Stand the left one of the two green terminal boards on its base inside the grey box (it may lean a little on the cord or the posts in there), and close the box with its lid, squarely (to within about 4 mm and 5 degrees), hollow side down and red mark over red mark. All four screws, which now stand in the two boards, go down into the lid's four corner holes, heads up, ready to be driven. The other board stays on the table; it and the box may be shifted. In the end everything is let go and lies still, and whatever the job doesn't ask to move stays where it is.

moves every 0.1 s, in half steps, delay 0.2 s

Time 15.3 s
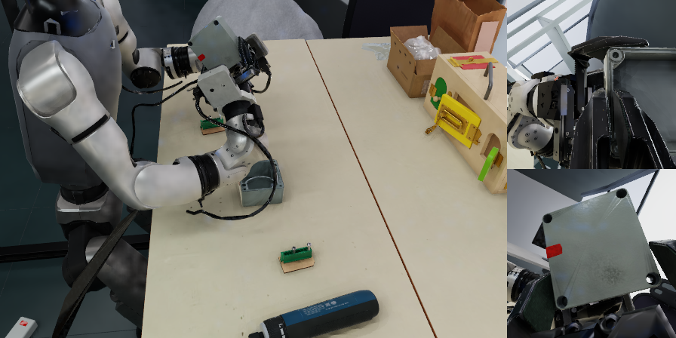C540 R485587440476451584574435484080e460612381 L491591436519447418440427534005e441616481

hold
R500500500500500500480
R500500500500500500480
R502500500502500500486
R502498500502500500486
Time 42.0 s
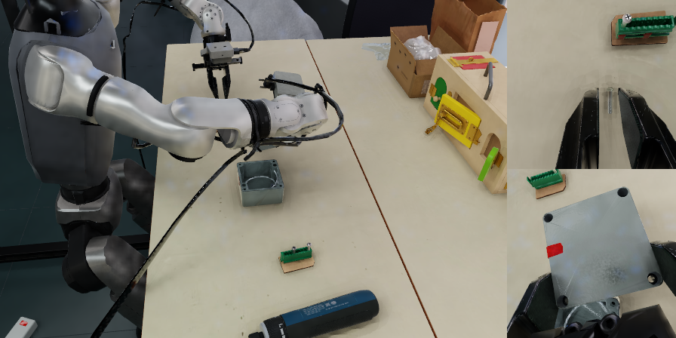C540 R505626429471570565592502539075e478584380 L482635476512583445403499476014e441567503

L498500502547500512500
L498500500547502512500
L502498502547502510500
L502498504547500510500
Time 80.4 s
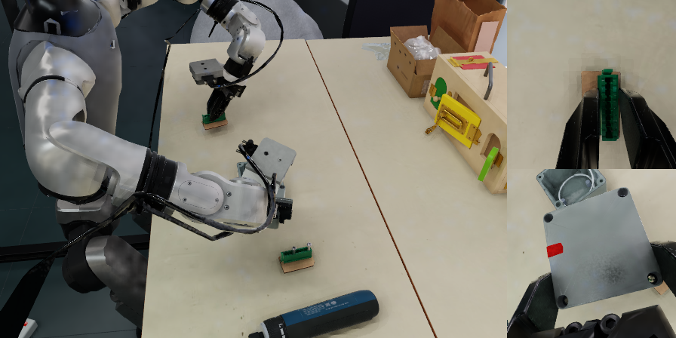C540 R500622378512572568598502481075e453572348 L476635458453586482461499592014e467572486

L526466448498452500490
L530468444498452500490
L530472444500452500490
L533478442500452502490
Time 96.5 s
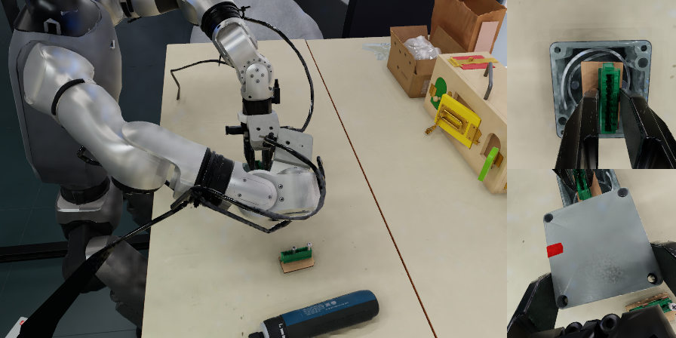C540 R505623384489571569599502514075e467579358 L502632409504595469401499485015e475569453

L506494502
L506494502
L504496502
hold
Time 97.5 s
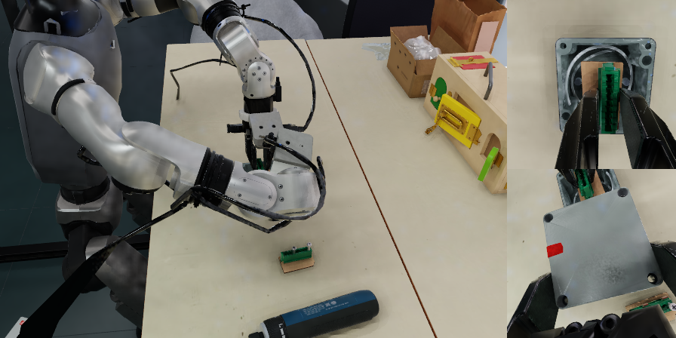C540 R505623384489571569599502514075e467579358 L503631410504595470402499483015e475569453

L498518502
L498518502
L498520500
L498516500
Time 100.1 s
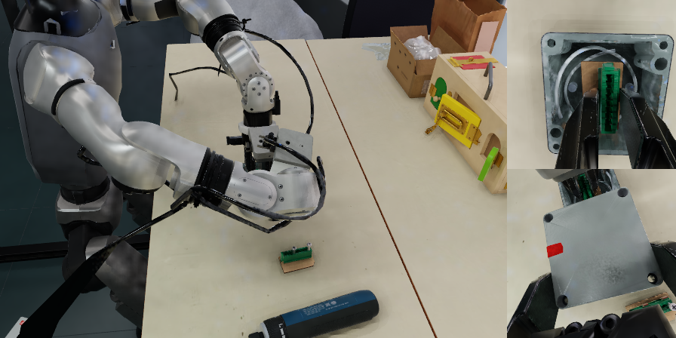C540 R505623384489571569599502514075e467579358 L502637410504596471402498481016e475573451

hold
hold
hold
hold
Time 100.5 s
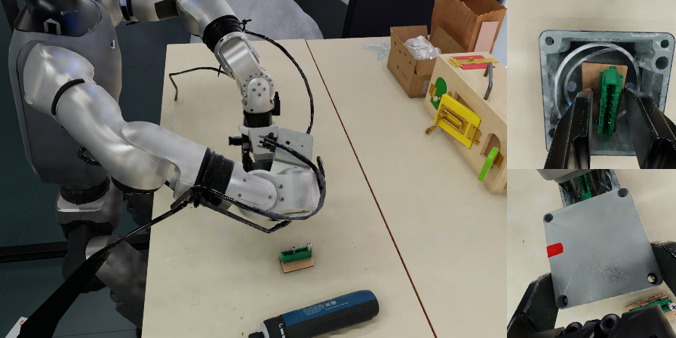C540 R505623384489571569599502514075e467579358 L502638410503596471402497481023e475573451

hold
L500488500
L500476500
L500456500
L500444498
L498440502490498497500
L494444506480494496500
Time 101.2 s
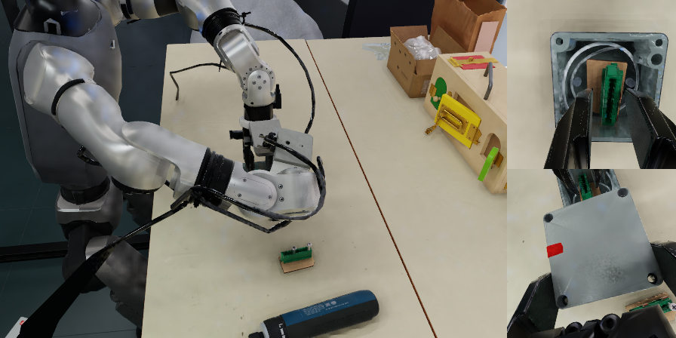C540 R505623384489571569599502514075e467579358 L503633410504596472402499482023e475570453

L492456505469492492500
L488466497461492489500
L484474495455492488500
L485474493453494486500
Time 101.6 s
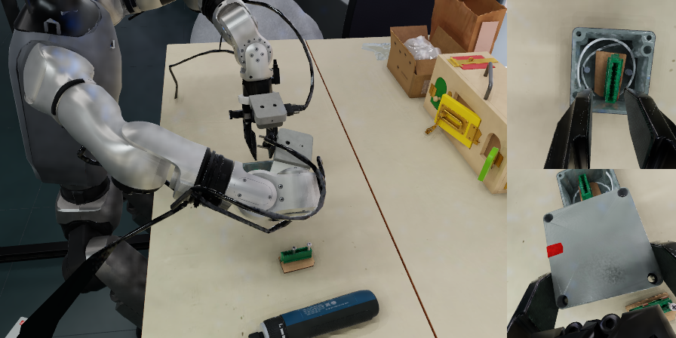C540 R505623384489571569599502514075e467579358 L504625413510592461403501477023e475566462

L487472493453494486540
Re504490502 L489468491451494484540
Re504490502 L490466493451492484540e467546566
L492464493451492482523e463548559
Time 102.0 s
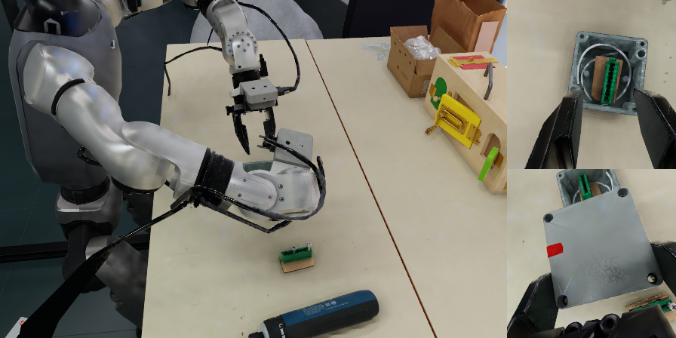C540 R505623384489571569599502515075e467579358 L502623415520578441405501469046e472571477

R497504510 L496458496452492478510
R500502528 L500456498452492478500
R497504544 L498460496461494481500
R497504544498496502490 L498466494471498486500
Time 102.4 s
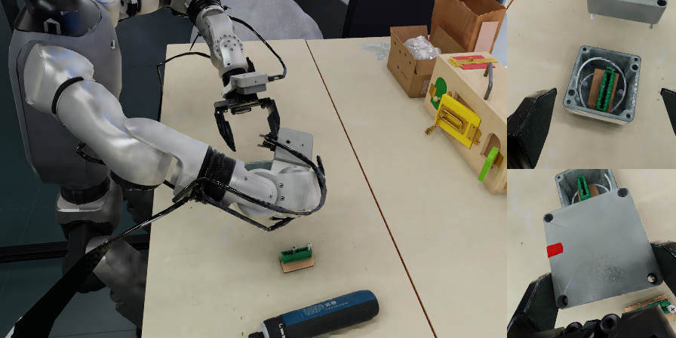C540 R505623385490571570599501514075e468578358 L501621417530558424408498462078e465579488

R497504538 L498472494479498488500
R498504530 L498478498485498493500
R496504524 L498482498489500493500
R496504520 L500484498492500495500
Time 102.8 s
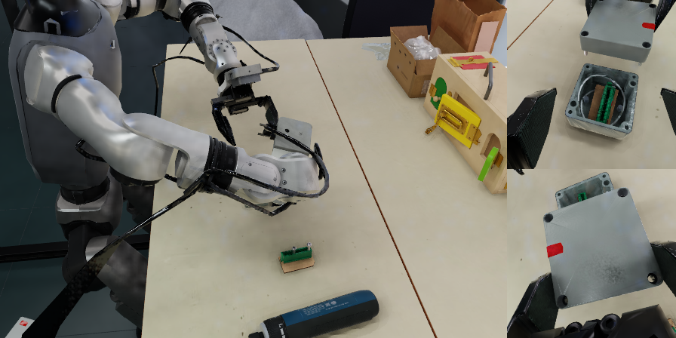C540 R505623392489571570599501514075e468576358 L501618417536543418409498459078e461583492

R498502520 L500488496494500498500
R496502520498496500490 L500490498
R496502520 L500490498
R496502520 L498490498
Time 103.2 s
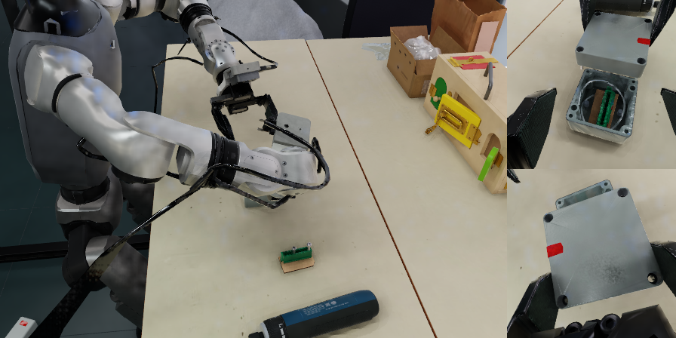C540 R505624395489571569599502514075e468576359 L501617417537540417409498458078e460583492

R499502516 L498492498
R497500510 L498496498
R498500506
R498500504
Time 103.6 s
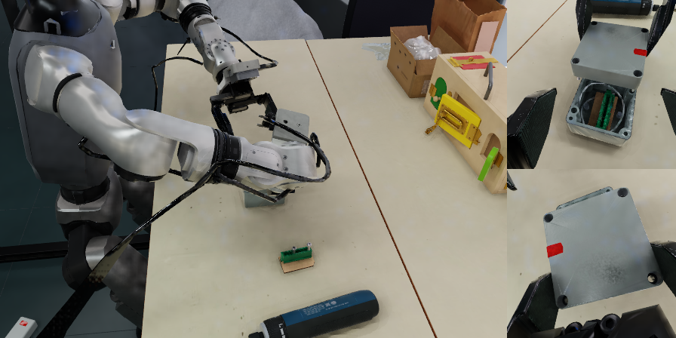C540 R505624398489571569599502515075e469575359 L501616417538539416409499459078e460584492

hold
hold
hold
hold
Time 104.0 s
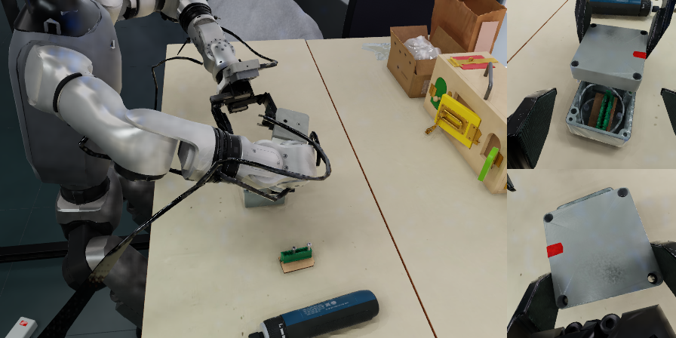C540 R505624398488572569599502515075e469575359 L501616416538539416409499459078e460584492

hold
hold
hold
R497504518504498500490
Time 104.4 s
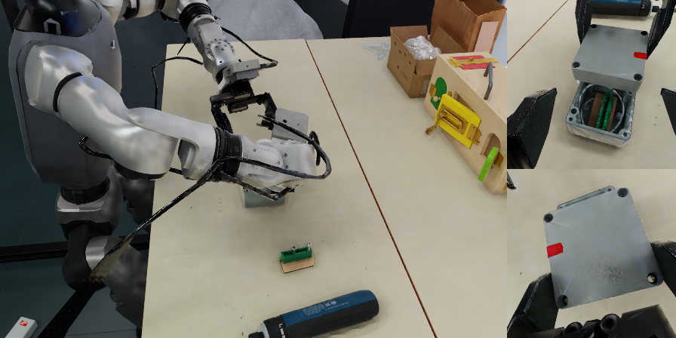C540 R505624398488572568599502515075e469575359 L501616416538539416409499459078e460584492

R494510532
R489516539506498498490
R487520535
R490518531504500500490
R492514519
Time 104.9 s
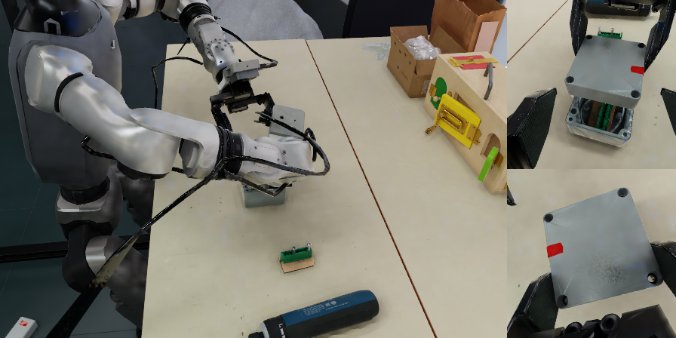C540 R504625404488570570599500517075e469576360 L501616416538539416409499459078e460584492

R493516511
R493518508
R494516506
R496518502
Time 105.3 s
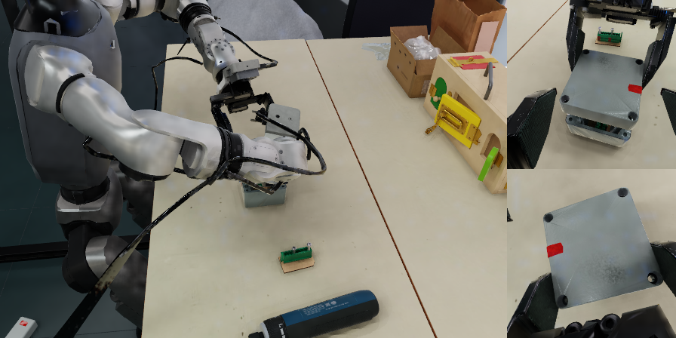C540 R503627408489569572599499516075e470577361 L501616416538539416409499459078e460584492

R496520500
R498518498
R500518494
R500520494
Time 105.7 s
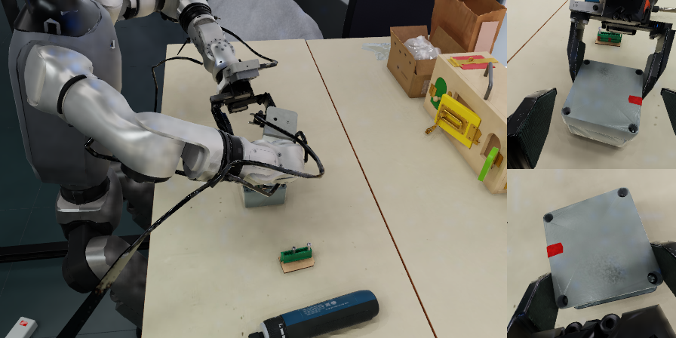C540 R502629409488568572599500517075e470578361 L501616416538539416409499459078e460584492

R498518494
R500510494
R500506494
R498506496
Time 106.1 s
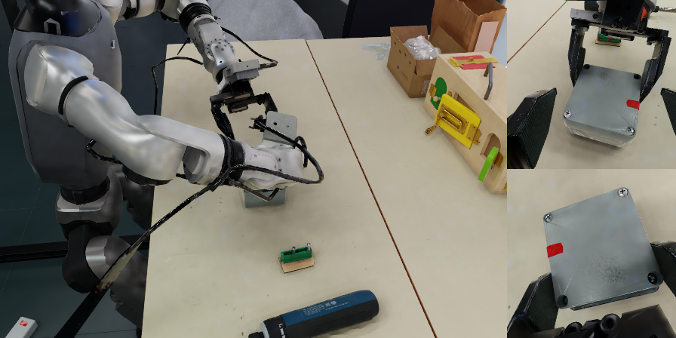C540 R502631409488568572599500517075e470579362 L501616416538539416409499459078e460584492

R498506496
R498506496
R498506496
R498504498
hold
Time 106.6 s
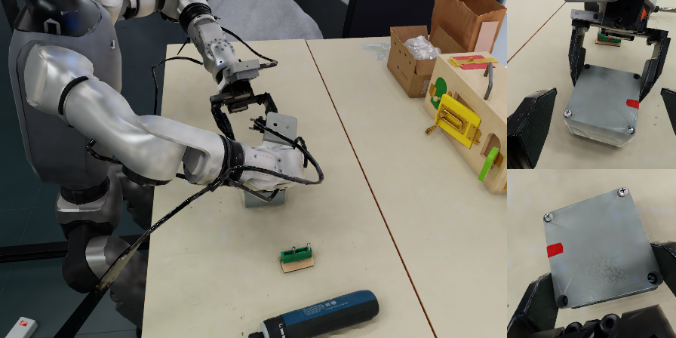C540 R502632409488569572599500517075e470579362 L501616416538539416409499459078e460584492

R500502498
R502502496500502500490
R502502496
R502502496
hold
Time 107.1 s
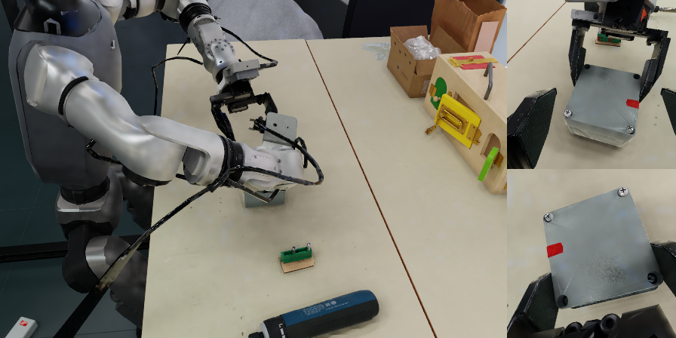C540 R502632409488568572599499517075e470579362 L501616416538539416409499459078e460584492

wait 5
R502498498
R502496496
R502498496
R502498498
R500500498
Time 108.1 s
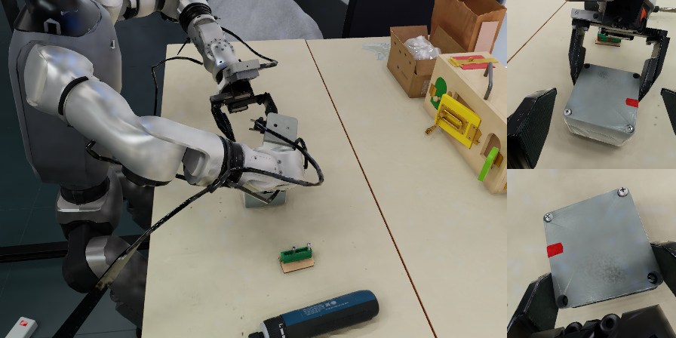C540 R503632408488568572599500517075e470579362 L501616416538539416409499459078e460584492

R500502498
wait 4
R500502500500500500514
R500502500500500500506
hold
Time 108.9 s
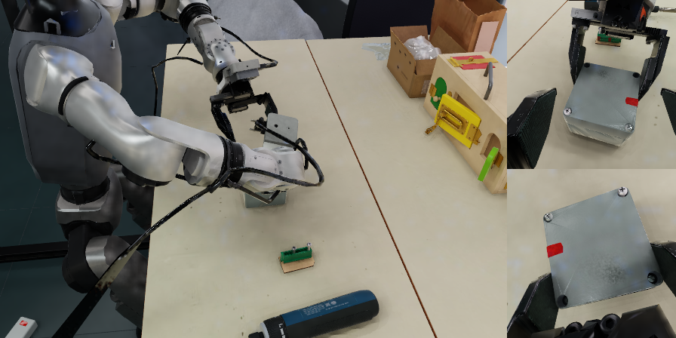C540 R503632408488569572599500516075e470579362 L501616416538539416409499459078e460584492

R500496504
R500496506
R500496504
R500488502
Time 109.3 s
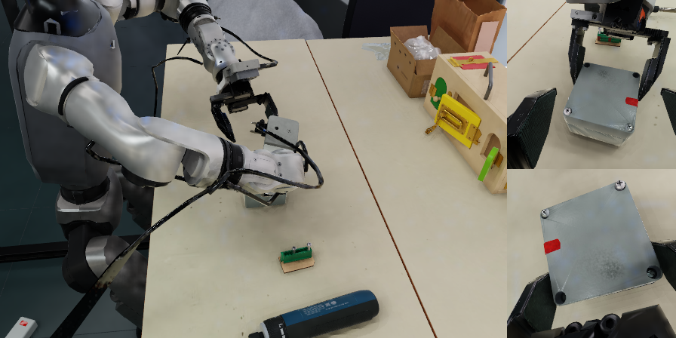C540 R503632407489569571599500515079e470579361 L501616416538539416409499459078e460584492

R500480498
R503470490
R503464486
R508462469504512500500
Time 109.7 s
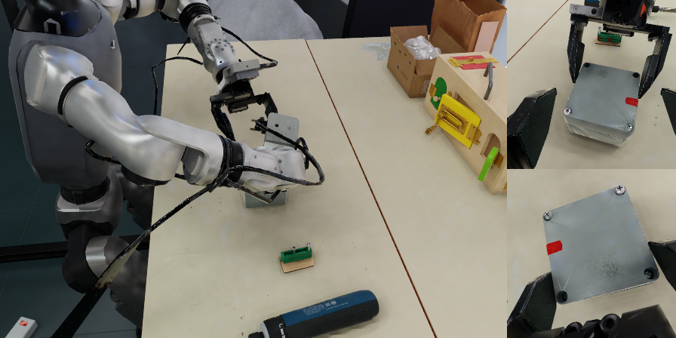C540 R503631407489569571599499516079e470578361 L501616416538539416409499459078e460584492

R512466453508522501500
R515476439512534499500
R515486437514538499500
R519490435514542499500
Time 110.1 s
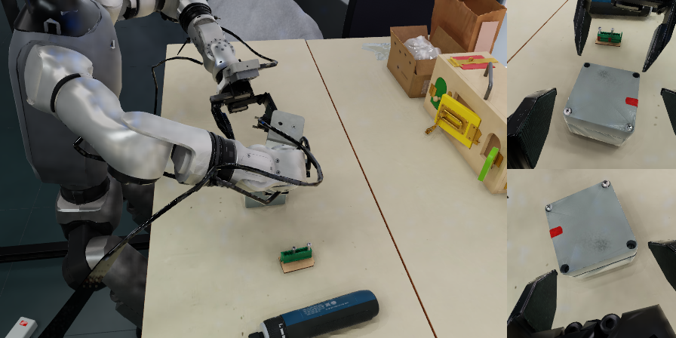C540 R505626399495569572600499508079e467575357 L501616416538539416409499459078e460584492

R523492436514542497500
R526496430514544497491
R526498430512542497491
R520496449510530497495
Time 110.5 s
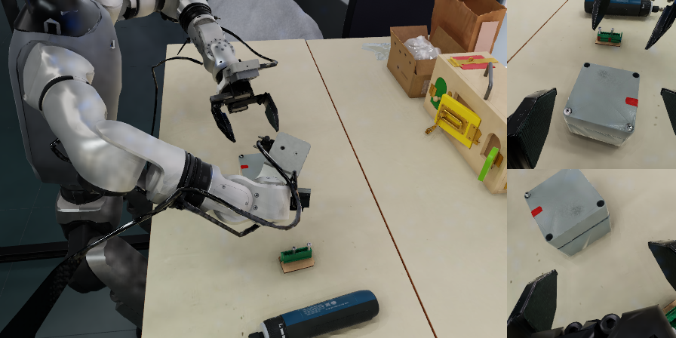C540 R507625387513564575599500484077e461575352 L501616416538539416409499459078e460584492

R518496455508526497500
R515500457506526496500
R515502457506526496500
R513500461506522496500
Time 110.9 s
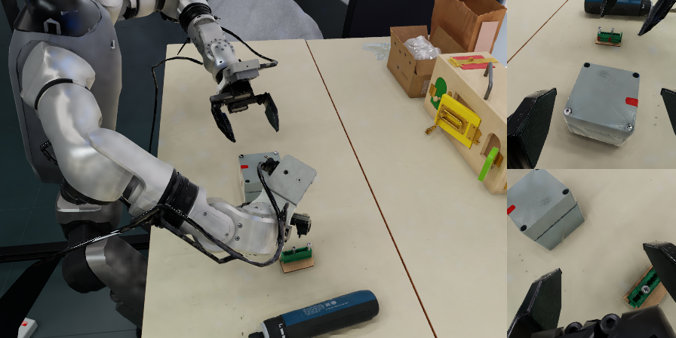C540 R509626379526561575594500466071e458577351 L501616416538539416409499459078e460584492

R510496473504516498500
R510498479504512498500
R508500481504512500500
R508500477502514498500
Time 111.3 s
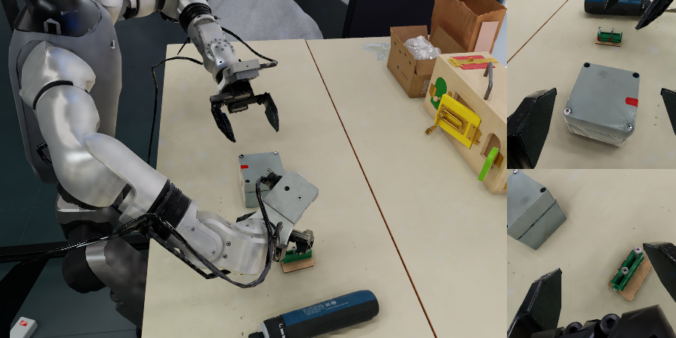C540 R511627374535559573590500457071e457578350 L501616416538539416409499459078e460584492

R506500478504512498500
R506500476504512498500
R506500474502514498500
R503500484502508500500
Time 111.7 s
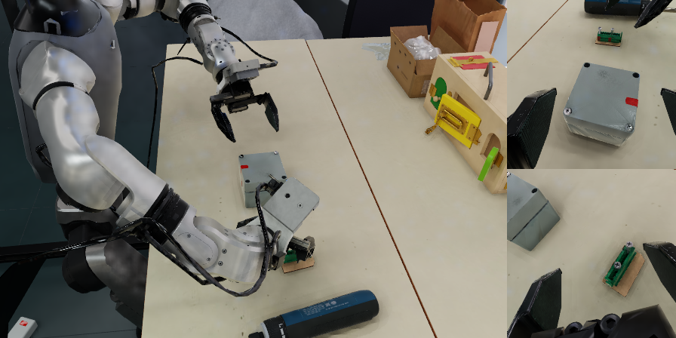C540 R512628371539558572588501452071e457579350 L501616416538539416409499459078e460584492

R503500490
R503498492
R500498494
R500498494
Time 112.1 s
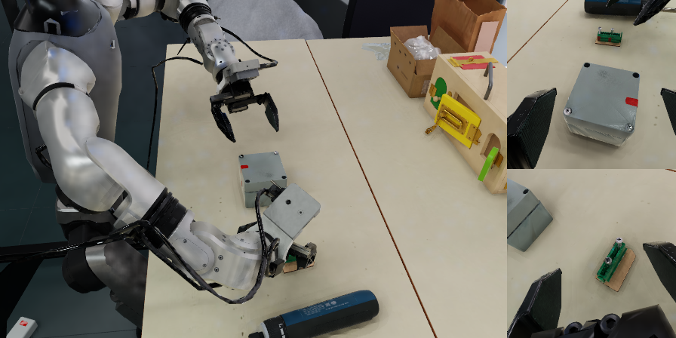C540 R512628369541557571586501449071e457579350 L501616416538539416409499459078e460584492

R500498494
R500498494
R500500494
R500500496
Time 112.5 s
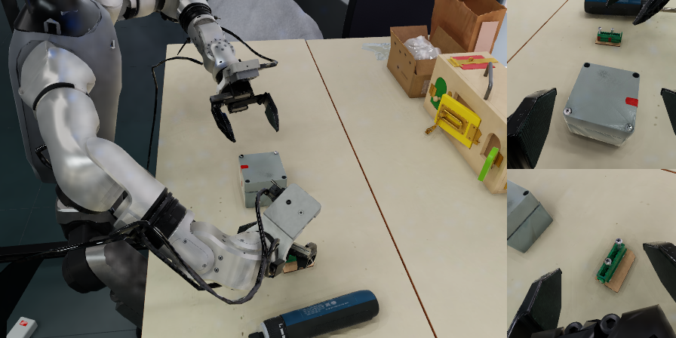C540 R512628369542557571586501449071e457579350 L501616416538539416409499459078e460584492

hold
hold
hold
R502512502500500500460
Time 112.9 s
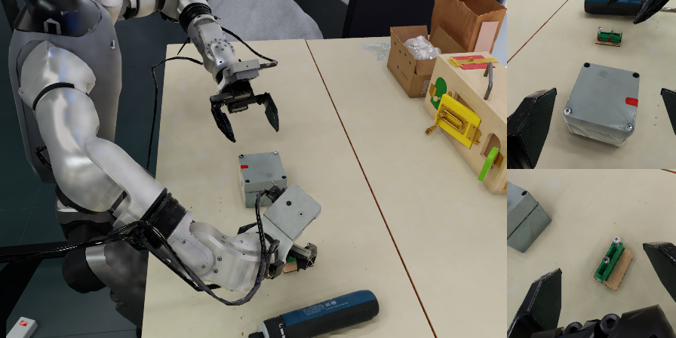C540 R513627368542557571585501448071e457580350 L501616416538539416409499459078e460584492

R506524506500502500460
R510528507500502498461
R511524507500500498480
R510520505498500498492
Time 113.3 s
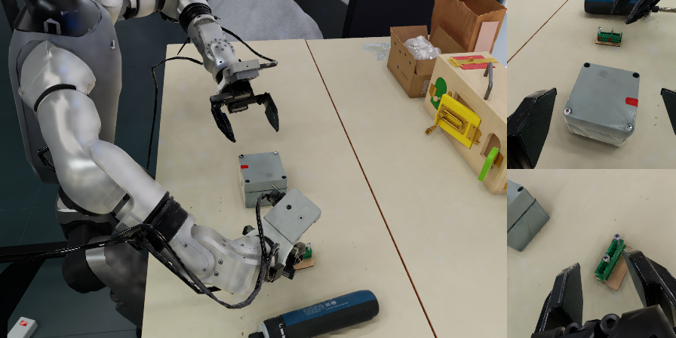C540 R513630369542557571585502448031e457581351 L501616416538539416409499459078e460584492

R508516503
R504510502
R504510504
R504512506
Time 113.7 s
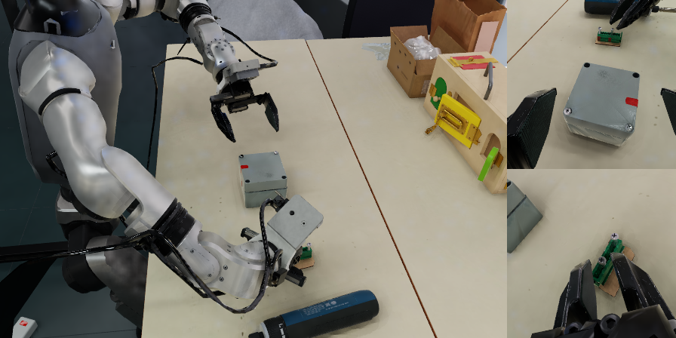C540 R514633370543557570585501447017e459584352 L501616416538539416409499459078e460584492

R505514510
R506512506
R504508504
R500504502
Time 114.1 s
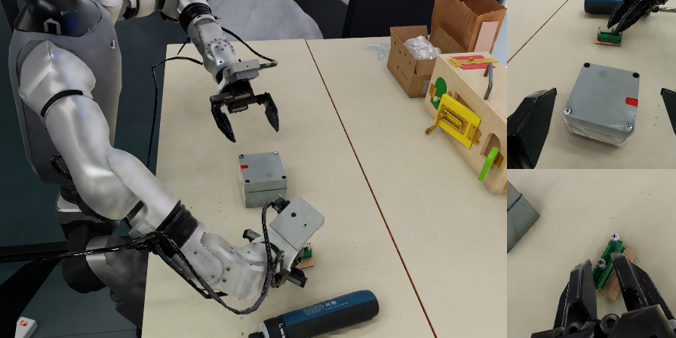C540 R515635371543556571585501447017e460586353 L501616416538539416409499459078e460584492

R498502502
R498502504
hold
hold
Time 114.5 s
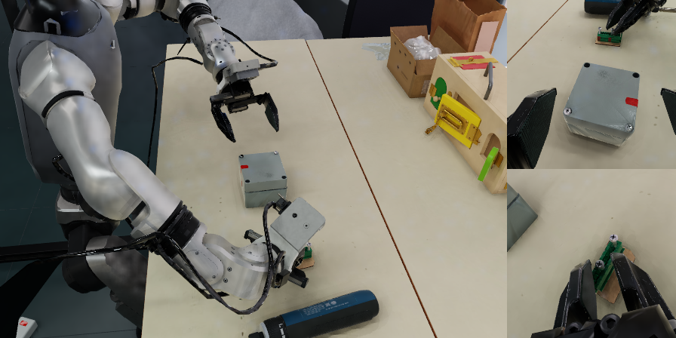C540 R515636371543556570585501447017e460586354 L501616416538539416409499459078e460584492

hold
hold
hold
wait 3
R502500500500500500489
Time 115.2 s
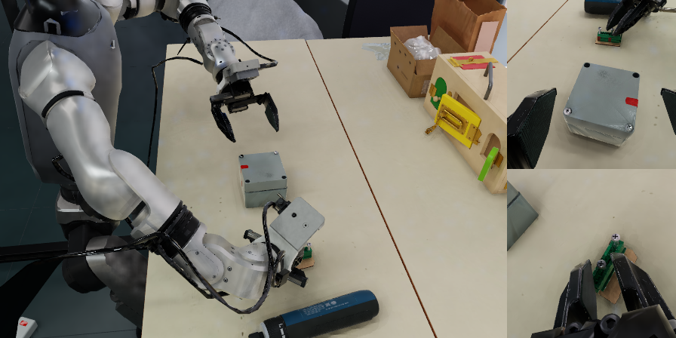C540 R515636372543557570585501448017e460586354 L501616416538539416409499459078e460584492

R502500500500500500489
hold
hold
hold
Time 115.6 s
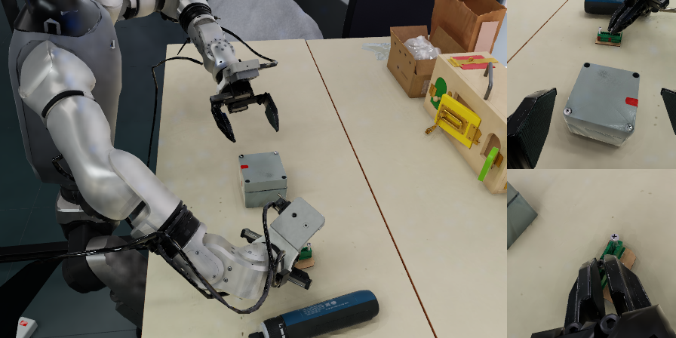C540 R515636371543557570585501448006e460586354 L501616416538539416409499459078e460584492

hold
R500488500502500500506
R500476500
R496460504
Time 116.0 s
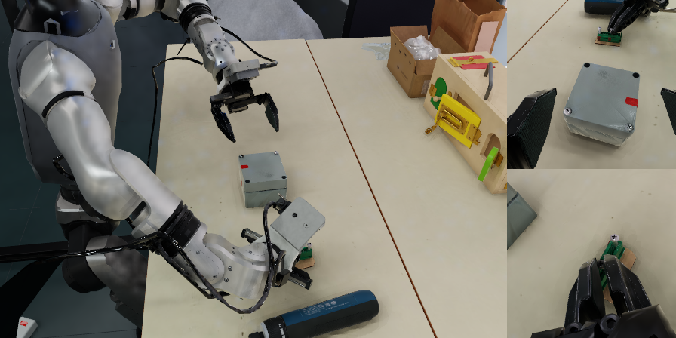C540 R515636371543557570585500448006e460586353 L501616416538539416409499459078e460584492

R493452510
R479458534500490502500
R465466557502480504500
R459472565502476504500
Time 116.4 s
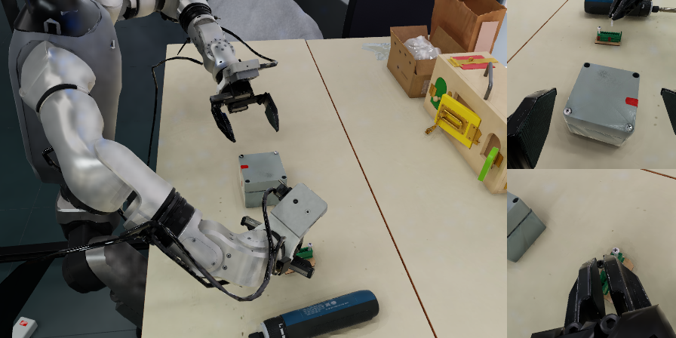C540 R515628372544556570585500447006e458580351 L501616416538539416409499459078e460584492

R457474567500476502500
R456474571500474502500
R454474575500474502500
R468484552502482502500
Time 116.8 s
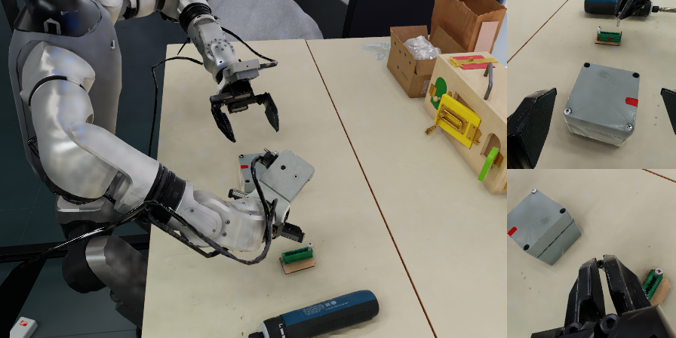C540 R509622381534557575591500459006e455573349 L501616416538539416409499459078e460584492

R468490546502484502500
R472494546500484500500
R470492552500482500500
R475494542500486498500
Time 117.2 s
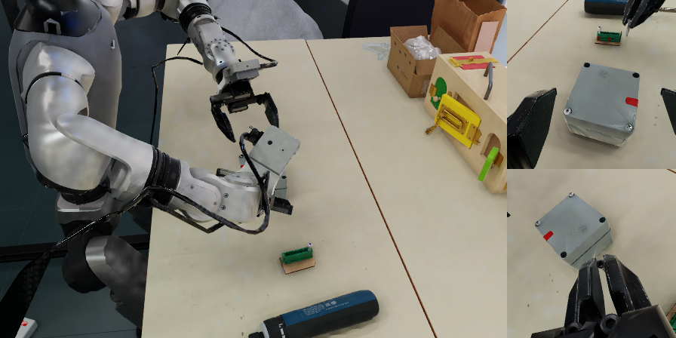C540 R503619390525557579595502469006e454570348 L501616416538539416409499459078e460584492

R479494534500490498500
R486494523500492498500
R490498519
R493500517
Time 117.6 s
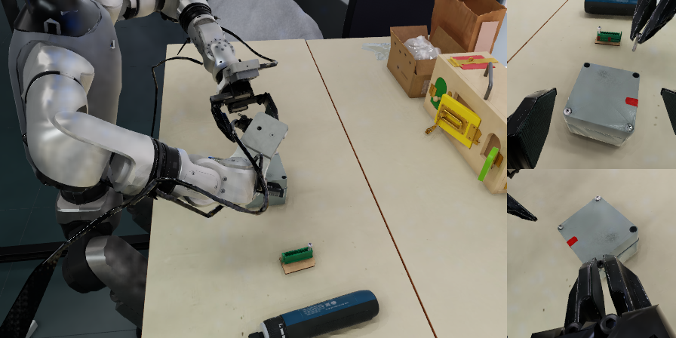C540 R499619397519557580597502476006e454569348 L501616416538539416409499459078e460584492

R490502519
R488504521502494500500
R488504519
R488506519
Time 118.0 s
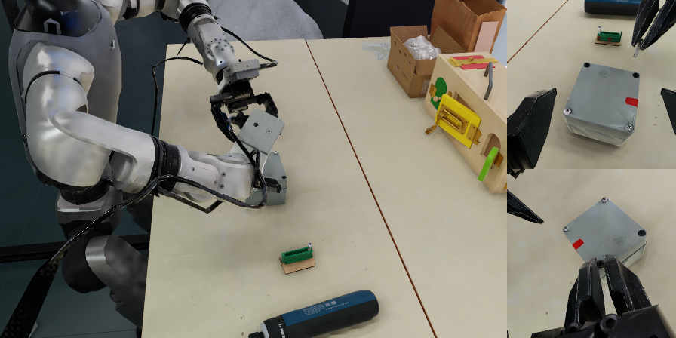C540 R498619399518557580597501477006e454569349 L501616416538539416409499459078e460584492

R489506515
R491504511
R493502508
R496502506
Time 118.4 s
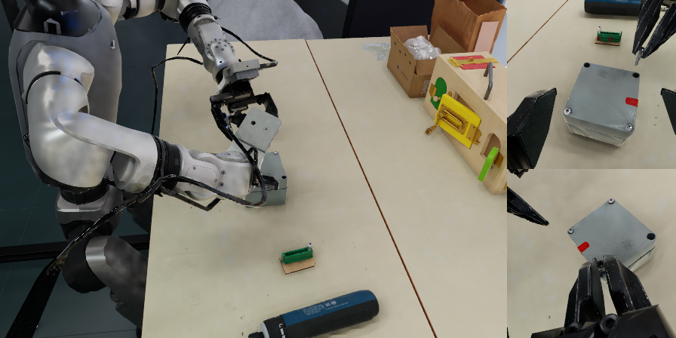C540 R497620401517557580598501478006e454570349 L501616416538539416409499459078e460584492

R496500506
R496500506
R496500506
R498498504
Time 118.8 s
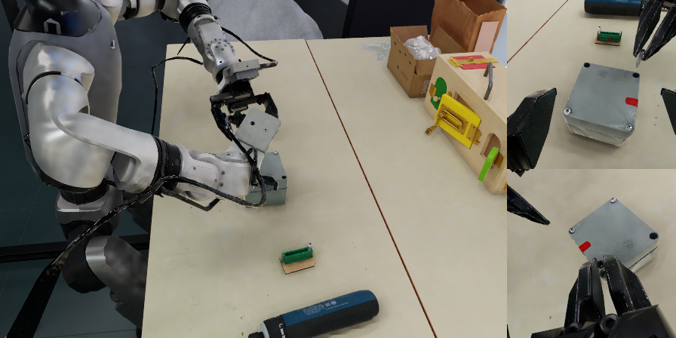C540 R497620401517557581598502478006e454570349 L501616416538539416409499459078e460584492

hold
hold
hold
hold
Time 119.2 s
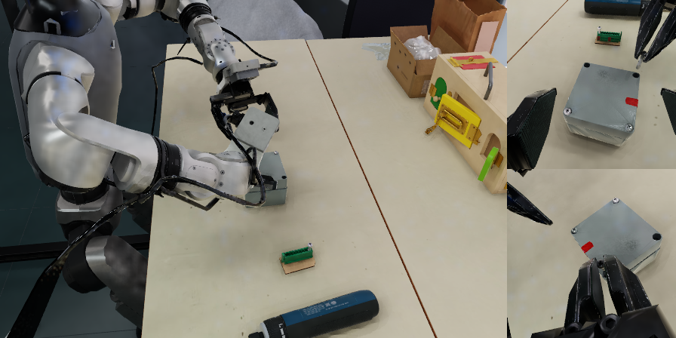C540 R497620402516557581598502479006e454570349 L501616416538539416409499459078e460584492

R498506498
R496512496
R498512496
R500512498
R502514496
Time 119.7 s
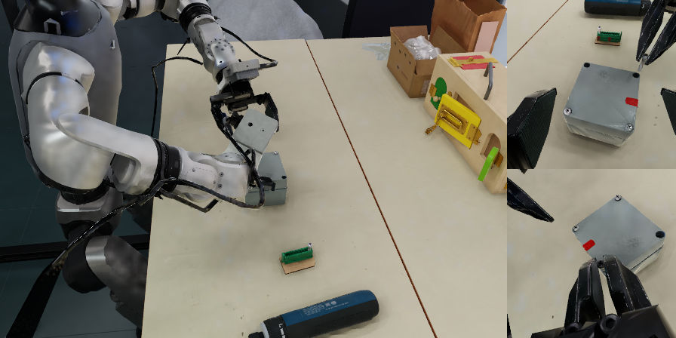C540 R496621402516556581598502480006e454570349 L501616416538539416409499459078e460584492

R500516498
R502516496
R500512496
R502506496
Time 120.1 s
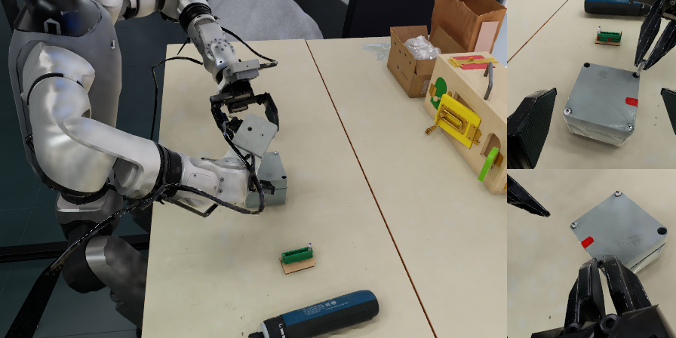C540 R496623402516556581598502480006e455571349 L501616416538539416409499459078e460584492

R500504496
R500502496
R500502498
hold
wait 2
